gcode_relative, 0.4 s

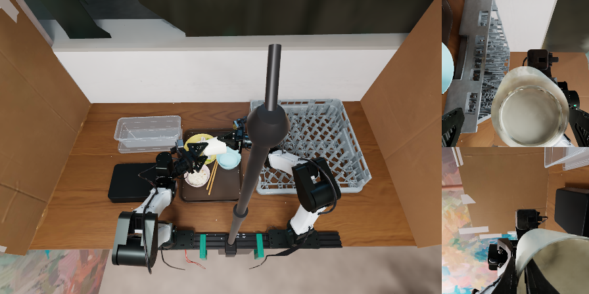R 340 41 261, 10 99 -2, -3 -1 -100, 8. L 306 103 224, 62 -78 -10, 7 -7 100, 90. Camera -140 43 1006, 51 0 -86, -1 -100 0

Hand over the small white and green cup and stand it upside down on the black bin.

T1 G91 G1 X0.1 Y0.0 Z0.3 A0.0 B0.0 C0.0 S0.0
T2 G91 G1 X1.4 Y-6.2 Z-0.1 A0.0 B0.0 C0.0 S91.0
